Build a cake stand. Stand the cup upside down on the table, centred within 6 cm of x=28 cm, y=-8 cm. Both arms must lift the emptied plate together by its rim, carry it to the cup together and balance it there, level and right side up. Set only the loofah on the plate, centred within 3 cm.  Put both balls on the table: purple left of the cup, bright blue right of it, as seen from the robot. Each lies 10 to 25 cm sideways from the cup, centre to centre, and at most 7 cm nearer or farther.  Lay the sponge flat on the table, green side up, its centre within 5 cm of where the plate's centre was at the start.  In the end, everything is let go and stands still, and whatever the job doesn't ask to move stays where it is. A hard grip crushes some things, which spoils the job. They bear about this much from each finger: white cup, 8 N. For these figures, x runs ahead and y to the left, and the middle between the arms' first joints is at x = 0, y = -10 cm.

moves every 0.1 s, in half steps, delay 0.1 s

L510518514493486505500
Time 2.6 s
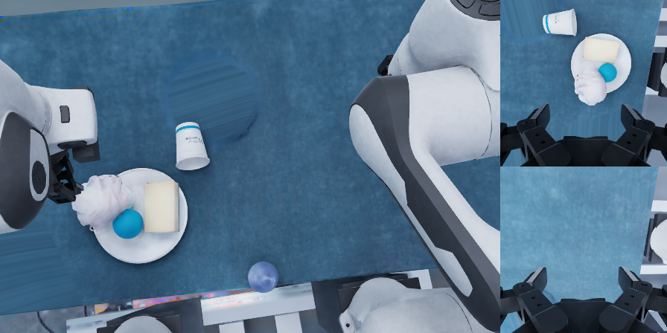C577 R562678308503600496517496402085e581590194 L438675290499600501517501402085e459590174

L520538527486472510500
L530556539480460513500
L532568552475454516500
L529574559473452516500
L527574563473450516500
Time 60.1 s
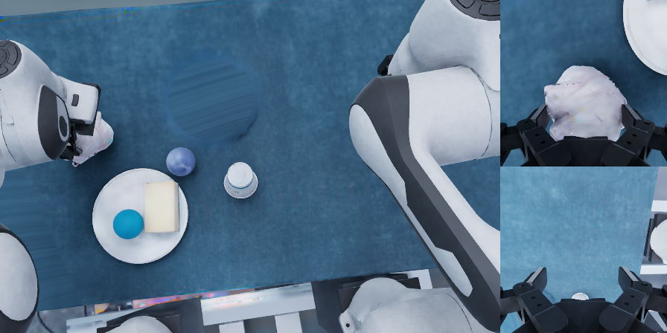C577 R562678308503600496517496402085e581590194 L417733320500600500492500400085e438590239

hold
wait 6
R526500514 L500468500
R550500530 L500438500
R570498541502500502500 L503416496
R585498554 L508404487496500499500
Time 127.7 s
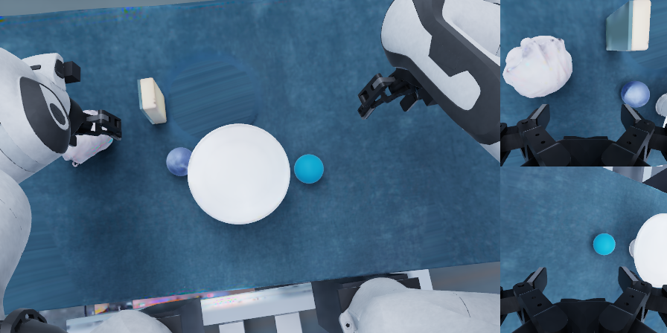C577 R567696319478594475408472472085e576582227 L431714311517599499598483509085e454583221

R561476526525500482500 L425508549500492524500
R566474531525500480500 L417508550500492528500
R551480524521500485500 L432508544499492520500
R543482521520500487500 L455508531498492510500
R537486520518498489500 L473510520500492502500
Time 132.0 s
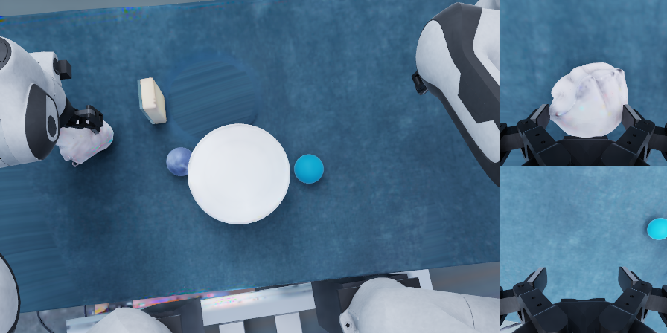C577 R589685329500600500405501468085e574583216 L415730319500600498599501512085e435589236

L510530512
L510530512
L508526511
L508522511
L508518511
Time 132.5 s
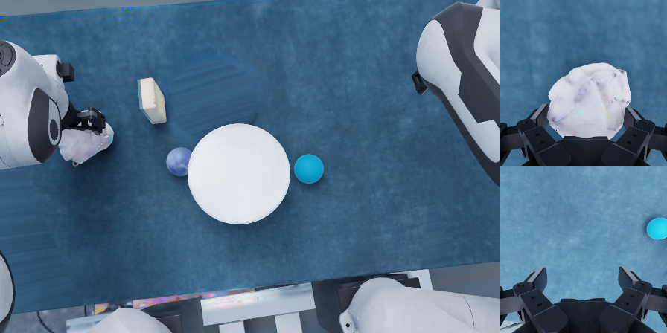C577 R589685329500600500405500468085e575583216 L415733319500600498599501512085e434590238

L508516513
L508514513
L507514509
L505510505
L502506502
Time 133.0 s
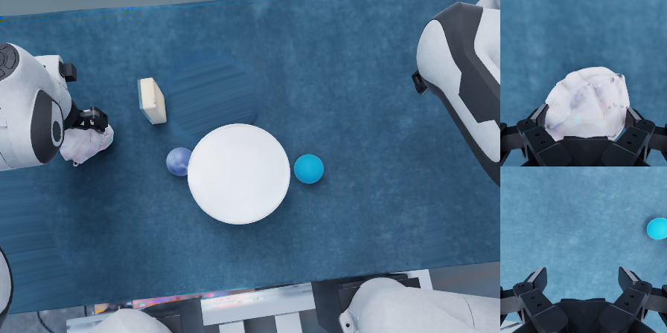C577 R589685329500600500405500468085e575583216 L416735320500600500599500513085e433591239

hold
hold
hold
hold
L500500500500502500460
L500500500498500500460
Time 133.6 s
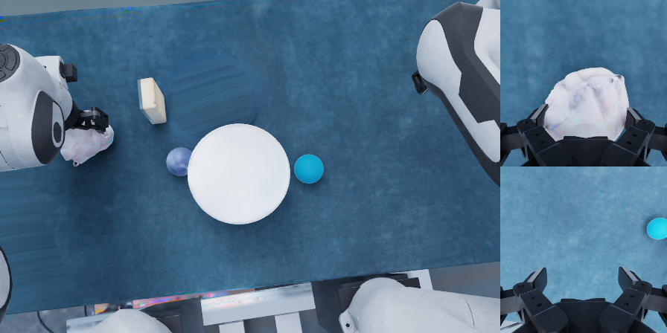C577 R589685329500600500405500468085e575583216 L416735320500600500599500513085e432591240

L500500500498500500460
L500500500498500500460
L502500500498500500460
L502500500498500500460
L502500500498500500460
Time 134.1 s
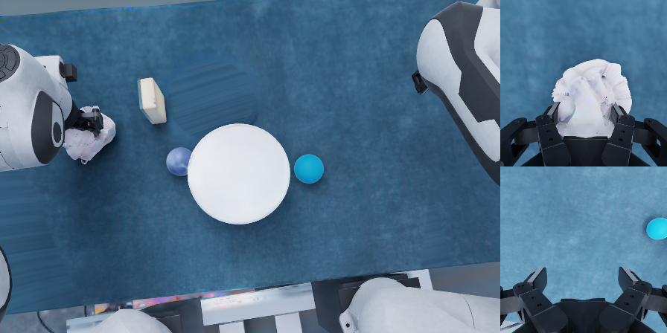C577 R589685329500600500405500468085e575583216 L416735320500600500599500513056e432591240

L502500500498500500460
hold
hold
hold
hold
L500482498
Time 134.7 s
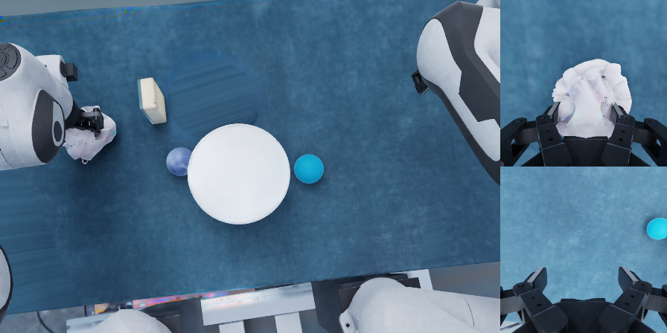C577 R589685329500600500405500468085e575583216 L416735321500600500599500512056e433591239

L500462498
L500434498
L500410498
L499420496
L497438493
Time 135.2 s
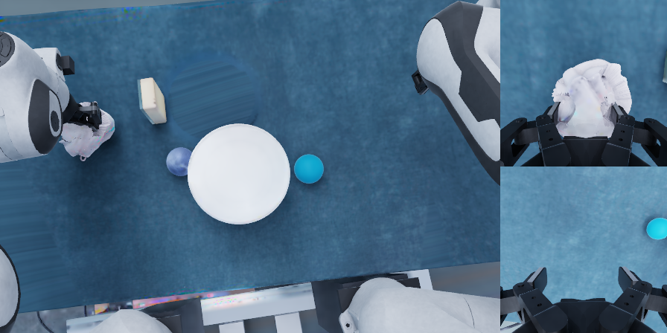C577 R589685329500600500405500468085e575583216 L416729321501600498599500514056e435590238

L496462489
L498478488
L500486488
L500486488
L498486488
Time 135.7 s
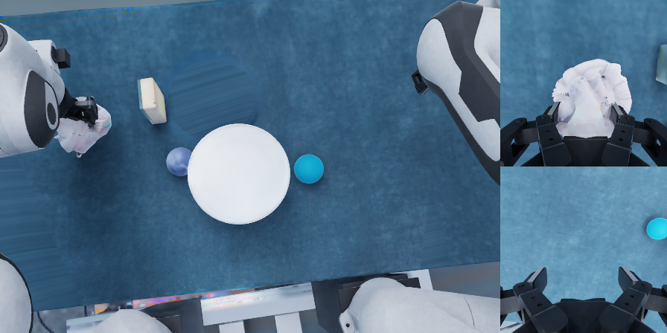C577 R589685329500600500405500468085e575583216 L416725322500600499599500513056e439588235

L498488490
L497492491
L501496494
hold
hold
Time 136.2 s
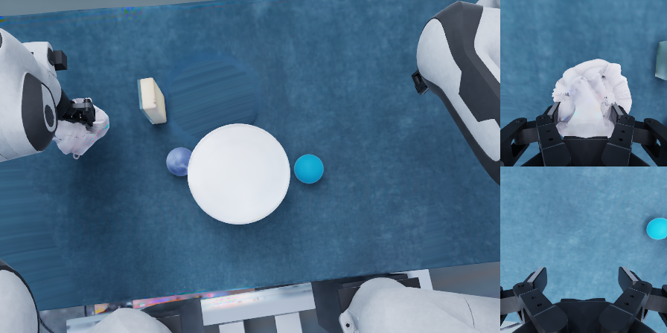C577 R589685329500600500405500468085e575583216 L416723320500600500599500512056e440587232

hold
L499502504
L499502504
L499502504
L499502504
L499502504
L499502504
L499502504
L499502504
L499502504
L499502504
L499502504
L499502504
L521474497500514500490
L544444491500528500490
L563416484500538500490
L573394475499544504490
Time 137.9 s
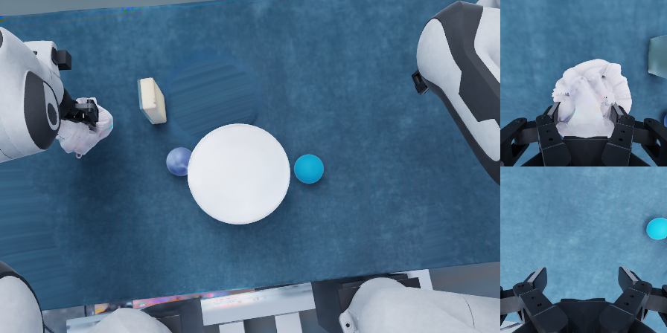C577 R589685329500600500405500468085e575583216 L419721321502600500600498505056e443586231

L578388466501546506490
L580394458501548508490
L583414450501546506490
L583430446499544506490
L562454451499534506490
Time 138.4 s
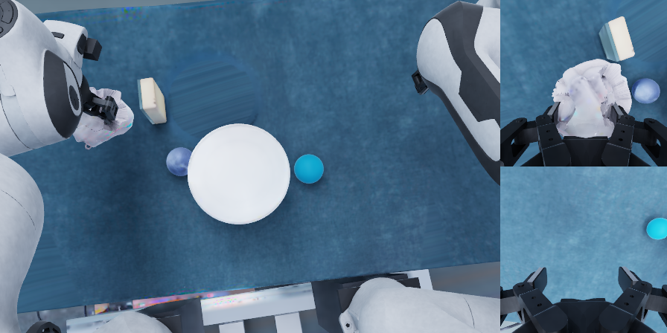C577 R589685329500600500405500468085e575583216 L434703319502600500597498477056e458583218

L564468451499532506490
L570476452499534504490
L561484457499528504490
L570488456499530504490
L576492453499532504490
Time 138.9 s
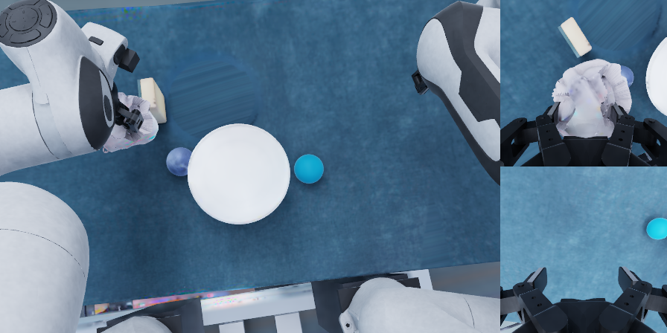C577 R589685329500600500405500468085e575583216 L447698314501600500590499457056e466583209

L570494456500530502490
L576494455499532504490
L578494454501534504490
L570496456501530504490
L574496455501530504490
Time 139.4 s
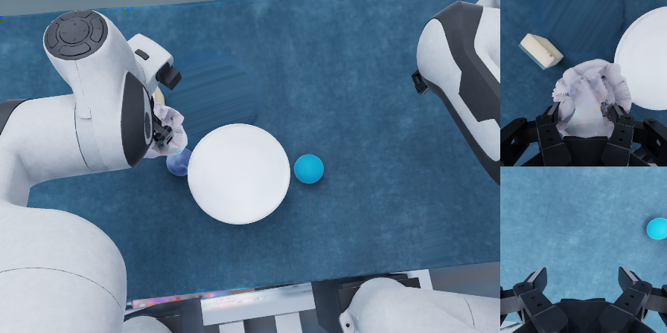C577 R589685329500600500405500468085e575583216 L462697310501600500580499440056e469584202

L576496453499532504490
L567496458500530502490
L572496457500532502490
L574498457500534502490
L574498457501532504490
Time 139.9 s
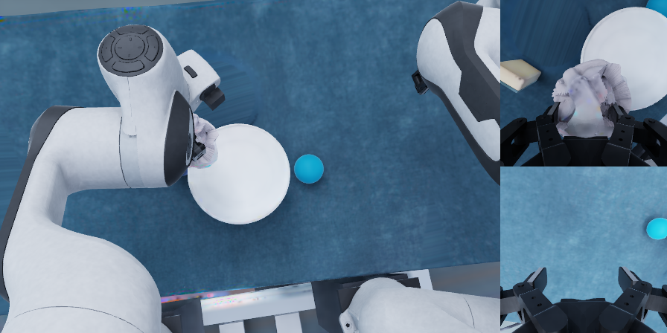C577 R589685329500600500405500468085e575583216 L475697306501600500568499427056e470585197

L578502456501534504490
L580506456501536504490
L574508457502534502490
L564516464502532502490
L553524470502530502490
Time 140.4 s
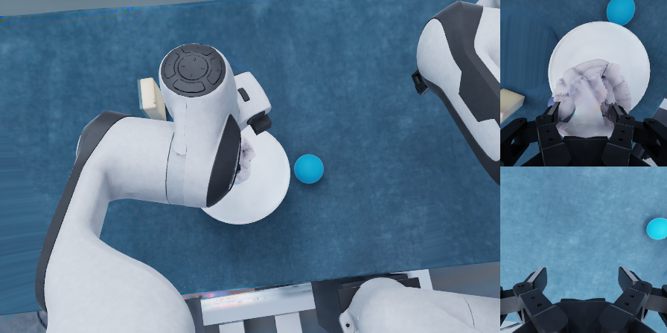C577 R589685329500600500405500468085e575583216 L493698300501600499549499413056e470585194

L538526478502524502490
L523534485502516500490
L509538491502508500490
L501540496
L499534496
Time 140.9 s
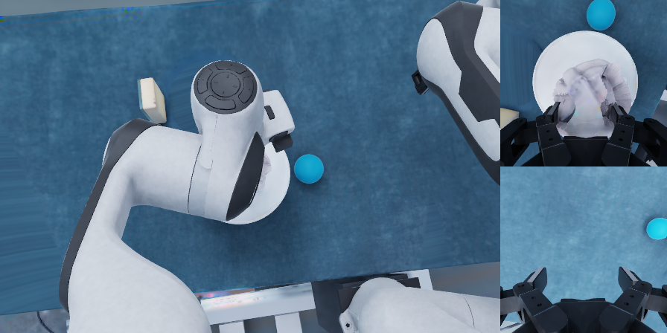C577 R589685329500600500405500468085e575583216 L499702297500600499539499408056e470585195

L497530495
L496528497
L496526497
L494524497
L494522499
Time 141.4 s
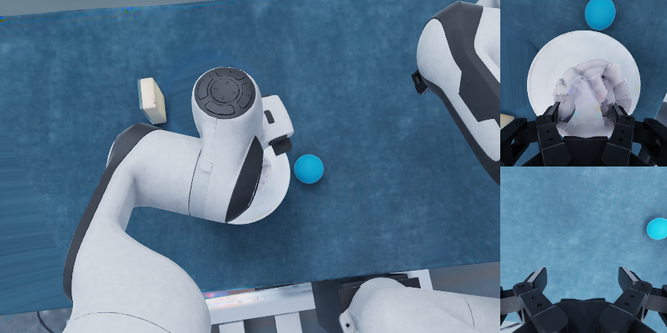C577 R589685329500600500405500468085e575583216 L500706297501600499538498408056e469584199

L492522499
L492518499
L492514499
L490510500
L490508500
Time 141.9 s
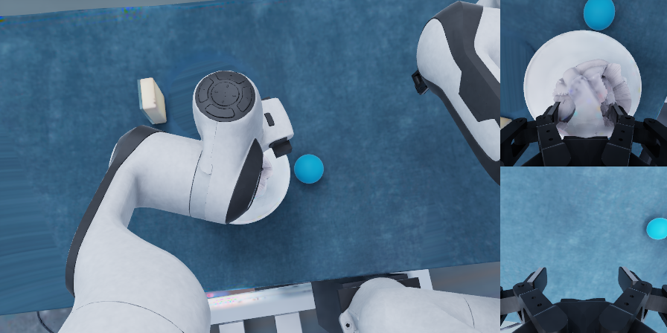C577 R589685329500600500405500468085e575583216 L500708296502600499538498407056e469584200

L490506500
L492504501
L494502501
hold
hold
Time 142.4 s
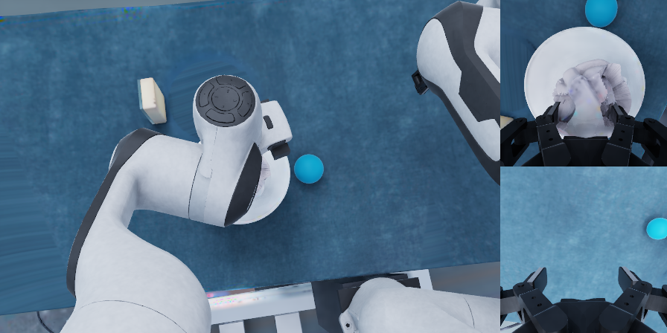C577 R589685329500600500405500468085e575583216 L499709296500600500537500407056e469584200

hold
hold
L500498500500500500529
L500498500500500500529
L500498500500500500529
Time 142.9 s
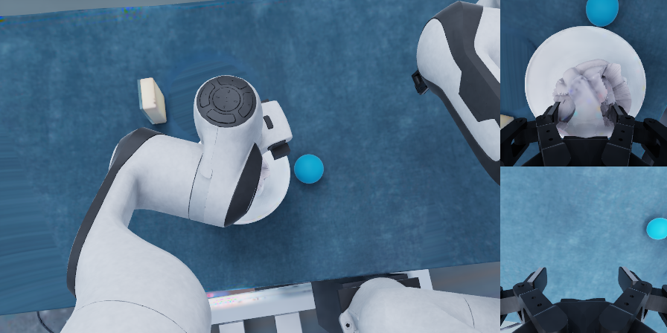C577 R589685329500600500405500468085e575583216 L499709296500600500538500407056e469584200

L500498500500500500522
L500498500500500500512
hold
hold
hold
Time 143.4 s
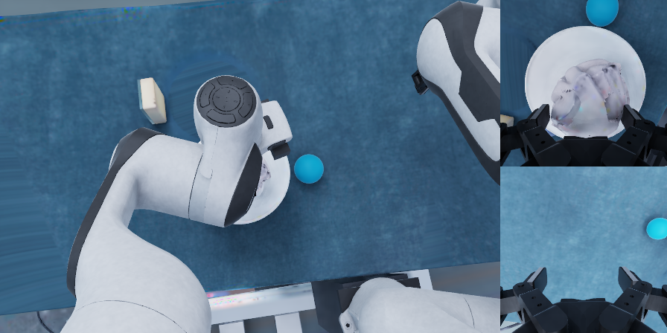C577 R589685329500600500405500468085e575583216 L499709296500600500538500407085e469584200

hold
hold
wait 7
L500454500
L498408500
L477398515502504490500
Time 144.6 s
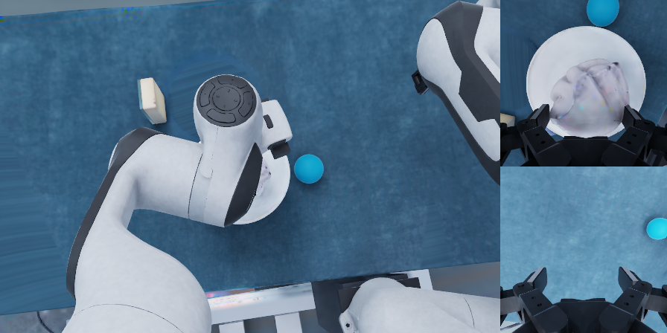C577 R589685329500600500405500468085e575583216 L499707297499600500538500408085e469584199

L459406526505508481500
L463440518503508480500
L454478521502508476500
L454504525500510472500
L442518531503512466500
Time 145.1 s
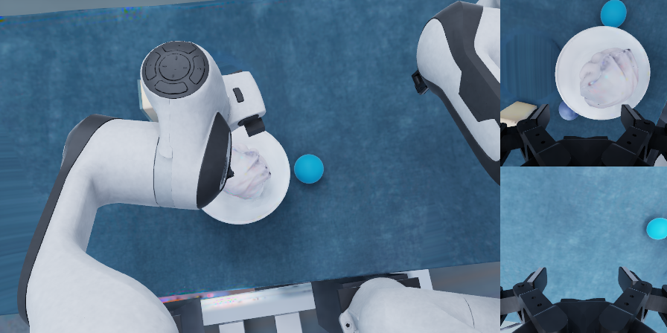C577 R589685329500600500405500468085e575583216 L491693303505600504537502407085e468585191

L455522529502510472500
L452526537505510470500
L451526543505510470500
L441526552507510467500
L451524543506508473500
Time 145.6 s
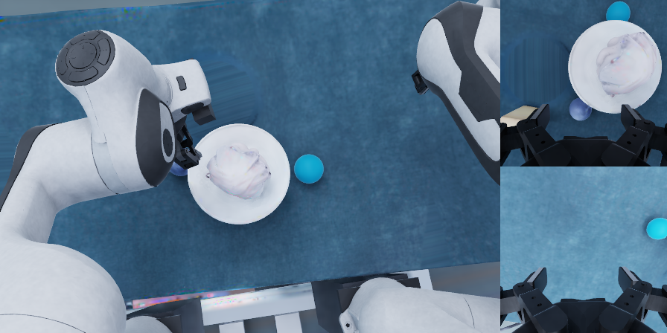C577 R589685329500600500405500468085e575583216 L478695308522597506532498405085e463584197

L450522551507508471500
L449520557507510469500
L441520566509510467500
L451518557506508473500
L449520557505510470500
